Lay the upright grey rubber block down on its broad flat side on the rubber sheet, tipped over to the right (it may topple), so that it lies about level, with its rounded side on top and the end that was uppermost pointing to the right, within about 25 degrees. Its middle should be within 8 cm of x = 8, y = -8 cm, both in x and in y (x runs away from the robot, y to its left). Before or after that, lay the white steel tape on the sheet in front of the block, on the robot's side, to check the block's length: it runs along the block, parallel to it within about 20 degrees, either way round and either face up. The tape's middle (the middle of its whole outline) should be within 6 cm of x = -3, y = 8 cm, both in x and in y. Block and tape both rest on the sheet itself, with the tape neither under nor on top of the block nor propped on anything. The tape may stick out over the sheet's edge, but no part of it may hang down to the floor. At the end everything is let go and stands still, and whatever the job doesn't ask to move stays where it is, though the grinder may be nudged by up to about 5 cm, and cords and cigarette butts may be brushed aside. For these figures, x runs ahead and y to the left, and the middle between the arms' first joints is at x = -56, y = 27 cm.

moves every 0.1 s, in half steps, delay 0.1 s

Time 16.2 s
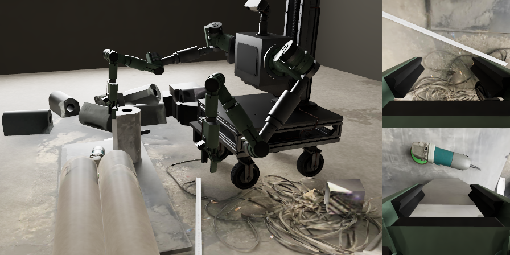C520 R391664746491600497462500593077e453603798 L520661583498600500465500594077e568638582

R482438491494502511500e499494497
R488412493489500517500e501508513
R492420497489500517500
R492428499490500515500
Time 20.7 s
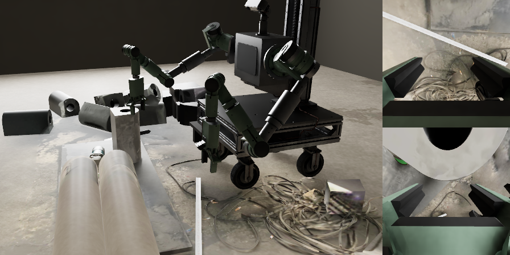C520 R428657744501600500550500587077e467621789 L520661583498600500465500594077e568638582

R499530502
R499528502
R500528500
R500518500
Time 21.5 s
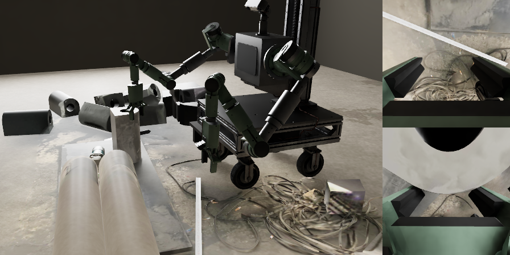C520 R426665745501600500550500586077e469624791 L520661583498600500465500594077e568638582

R490496505
R490496505
R487494506
R485492507
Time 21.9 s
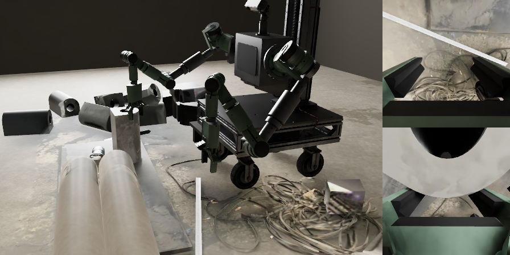C520 R425665746502600500551499586077e469623791 L520661583498600500465500594077e568638582

R480490508
R476488508
R474488507499502504500
R475490505
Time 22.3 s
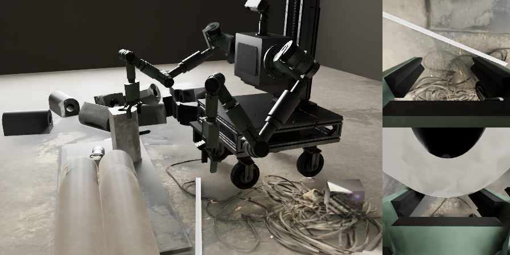C520 R422663747502600500550499587077e466621791 L520661583498600500465500594077e568638582

R477494494499510502500
R477496481501520503500
R479498477501522503500
R486500486499512502500
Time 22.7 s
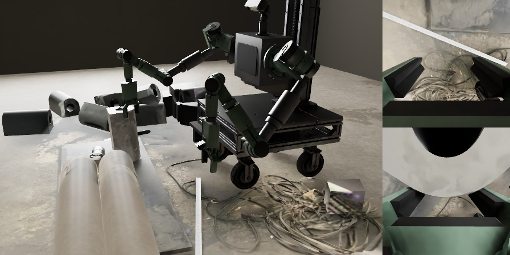C520 R418662745502600500558499582077e465618789 L520661583498600500465500594077e568638582

R488500487499514502500
R484500481502520501500
R482500480500520500500
R497504486499510502500
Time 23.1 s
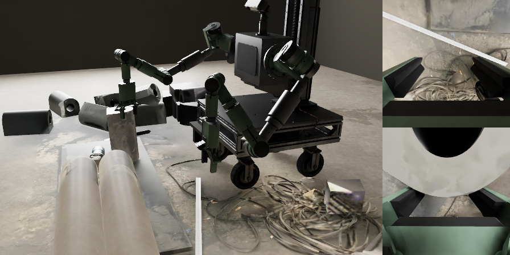C520 R416662741502600499567499574077e465616785 L520661583498600500465500594077e568638582

R511510487e518512481
R512508490e517510483
R509504493
R507502494
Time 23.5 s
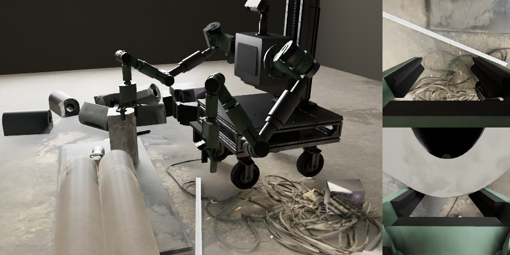C520 R418664738501600499569500572077e468617782 L520661583498600500465500594077e568638582

R507502494
R508502495
R509502493
R514486486
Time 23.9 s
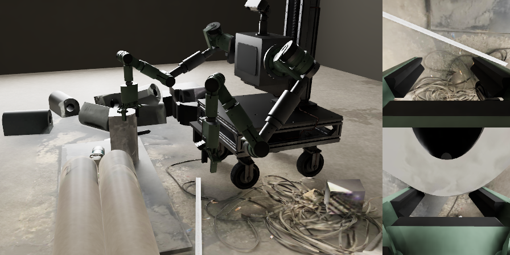C520 R420664737500600500570500572077e469618781 L520661583498600500465500594077e568638582

R521472478
R517440483497498501500
R510414491497498503500
R505414493
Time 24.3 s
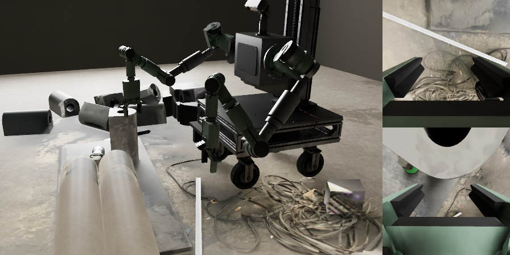C520 R423655734499600499569501572077e469615778 L520661583498600500465500594077e568638582

R504424495497500503500
R501458496
R501490498e503496491
hold
